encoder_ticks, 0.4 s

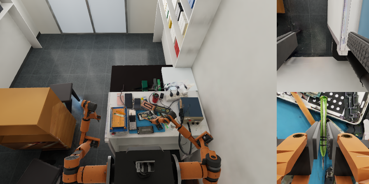R joints 140 -71 -140 -86 42 79 13, 514 -136 23, 41 27 -87, 54 -84 0, 9. L joints -119 -88 105 -111 -13 138 -22, 456 392 161, 1 0 -100, -1 -100 0, 72. Camera -88 42 1437, 55 -3 -83, -4 -100 2
3638,1245,461,1067,2531,2943,2202,9,691,1049,3238,785,1895,3620,1803,72

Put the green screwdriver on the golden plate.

3645,1246,468,1054,2535,2961,2205,5,691,1049,3238,785,1895,3620,1803,72
